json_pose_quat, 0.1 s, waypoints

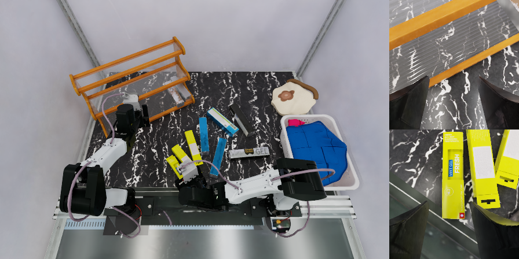R 92 62 73, 69 51 -52, 59 -81 -1, 59. L 379 287 128, 90 5 -44, 5 -100 -1, 68. Camera -170 9 941, 51 2 -86, 1 -100 -2
{"right": {"position": [0.092, 0.062, 0.073], "rotation": [0.158, -0.828, -0.269, -0.465], "gripper": 0.059}, "left": {"position": [0.379, 0.287, 0.128], "rotation": [0.017, -0.849, -0.017, -0.528], "gripper": 0.068}}

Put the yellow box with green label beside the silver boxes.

{"right": {"position": [0.095, 0.062, 0.062], "rotation": [0.157, -0.830, -0.263, -0.466], "gripper": 0.060}, "left": {"position": [0.379, 0.281, 0.131], "rotation": [0.005, -0.846, -0.012, -0.532]}}
